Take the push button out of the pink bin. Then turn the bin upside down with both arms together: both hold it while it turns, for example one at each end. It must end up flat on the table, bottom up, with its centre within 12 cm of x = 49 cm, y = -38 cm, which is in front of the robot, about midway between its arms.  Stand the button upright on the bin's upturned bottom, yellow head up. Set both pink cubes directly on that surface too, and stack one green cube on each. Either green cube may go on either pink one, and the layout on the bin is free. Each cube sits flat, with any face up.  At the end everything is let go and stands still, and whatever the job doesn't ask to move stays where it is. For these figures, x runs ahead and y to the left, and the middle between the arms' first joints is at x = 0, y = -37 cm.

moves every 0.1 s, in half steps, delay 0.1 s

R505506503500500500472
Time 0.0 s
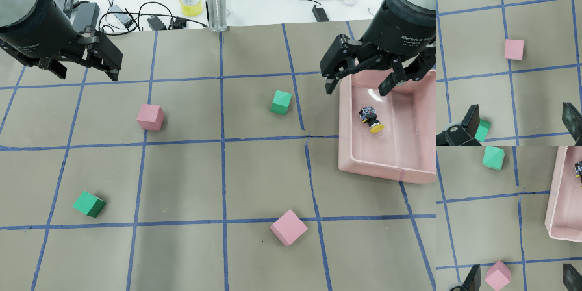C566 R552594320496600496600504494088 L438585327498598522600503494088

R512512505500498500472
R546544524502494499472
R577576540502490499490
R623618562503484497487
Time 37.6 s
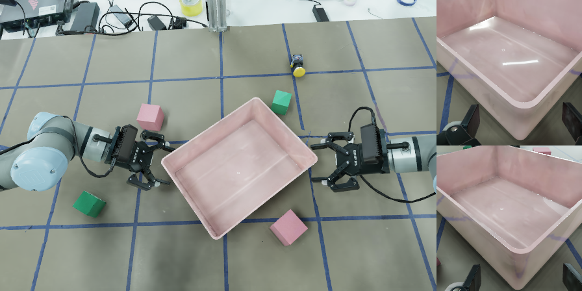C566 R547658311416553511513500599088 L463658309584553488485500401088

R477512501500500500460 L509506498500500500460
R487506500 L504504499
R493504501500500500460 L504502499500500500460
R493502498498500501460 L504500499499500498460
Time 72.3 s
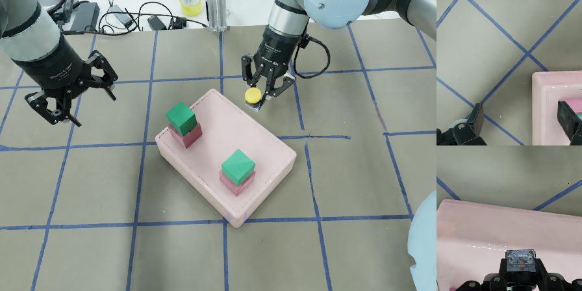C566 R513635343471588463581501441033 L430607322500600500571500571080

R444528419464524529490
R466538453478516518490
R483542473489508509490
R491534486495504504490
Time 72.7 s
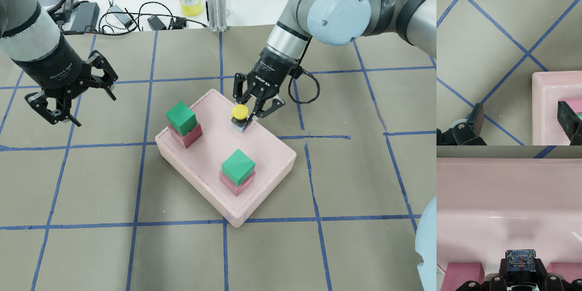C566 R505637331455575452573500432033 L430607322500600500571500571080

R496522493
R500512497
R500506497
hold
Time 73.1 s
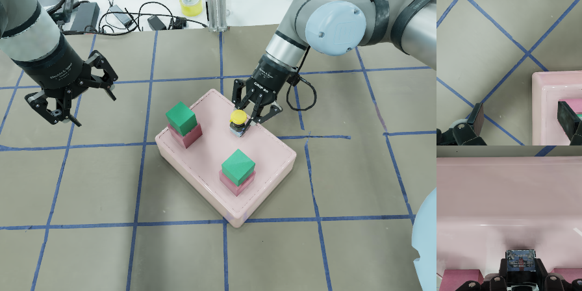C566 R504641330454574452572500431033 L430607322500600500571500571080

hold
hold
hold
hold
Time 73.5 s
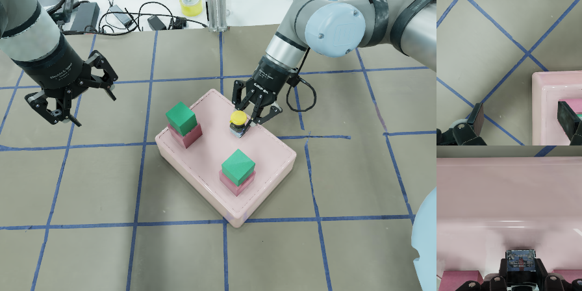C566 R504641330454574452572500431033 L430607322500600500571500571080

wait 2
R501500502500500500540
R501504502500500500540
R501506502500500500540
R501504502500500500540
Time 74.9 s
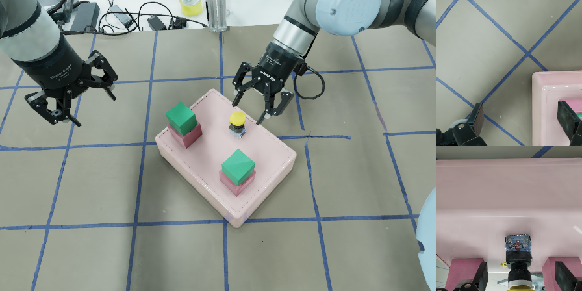C566 R508632334453574452572500431075 L430607322500600500571500571080

R561424561
R543452543
R525474524
R513490513
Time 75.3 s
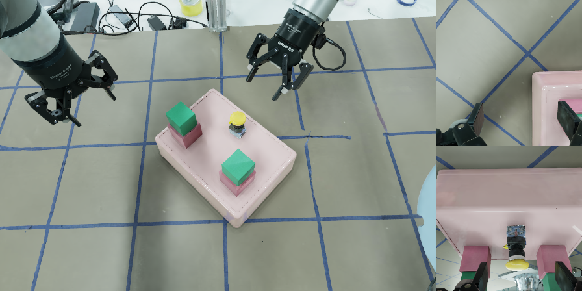C566 R516621342453574452572500431075 L430607322500600500571500571080

R507496505
R503500503
hold
hold
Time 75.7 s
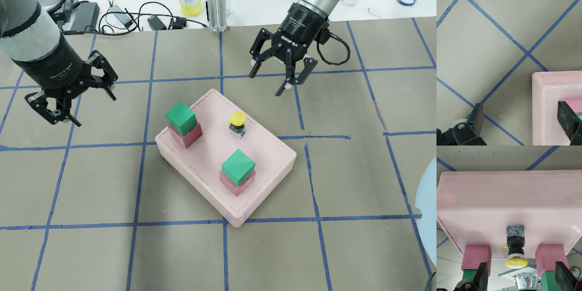C566 R517620343453574451572500431075 L430607322500600500571500571080

R499504498
R499504498
hold
hold
hold
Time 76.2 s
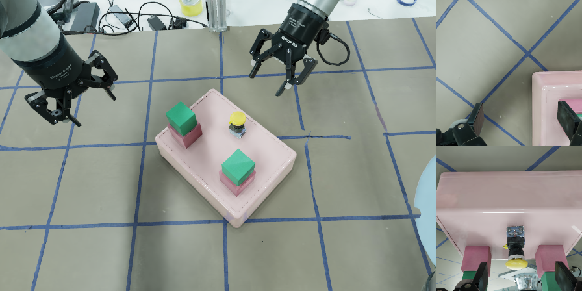C566 R517621343453574451572500431075 L430607322500600500571500571080

hold
hold
hold
hold
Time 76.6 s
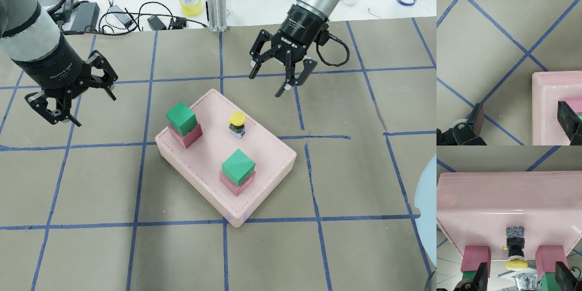C566 R517621343453574451572500431075 L430607322500600500571500571080

hold
hold
hold
hold
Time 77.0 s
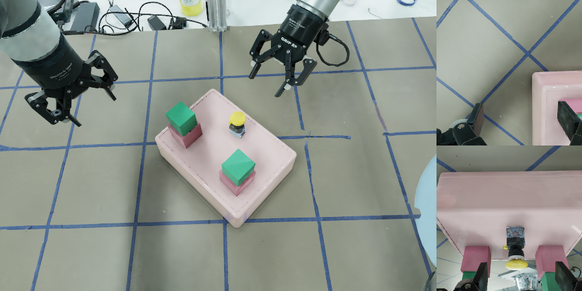C566 R517621343453574451572500431075 L430607322500600500571500571080

hold
hold
hold
hold
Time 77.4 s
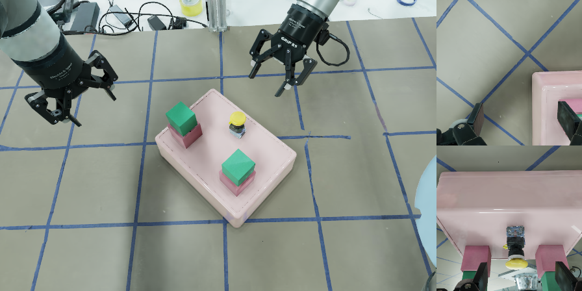C566 R517621343453574451572500431075 L430607322500600500571500571080

hold
hold
hold
hold
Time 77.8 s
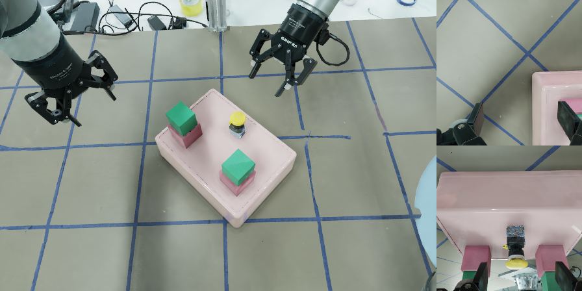C566 R517621343453574451572500431075 L430607322500600500571500571080

done
